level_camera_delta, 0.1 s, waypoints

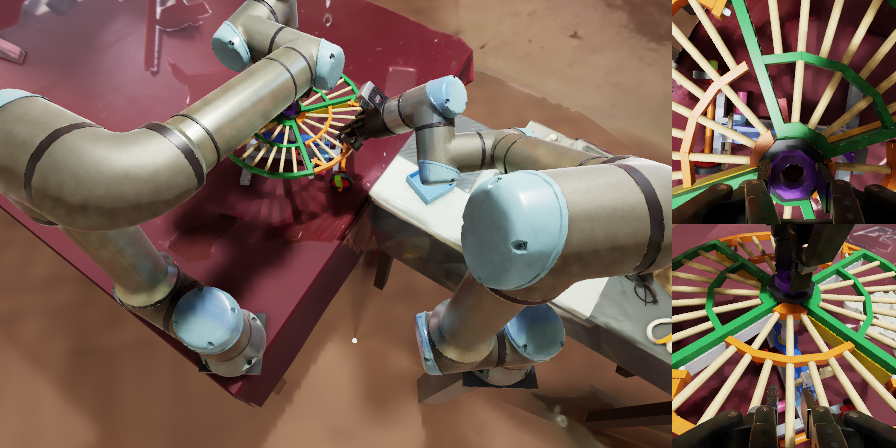R 8 777 664, -63 70 34, 43 -5 90, 21. L -125 744 730, -3 100 5, -100 -3 0, 40. Camera 975, -1 88 47, 100 1 0

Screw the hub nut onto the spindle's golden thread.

R500500500500500500489 L500504499500509501501
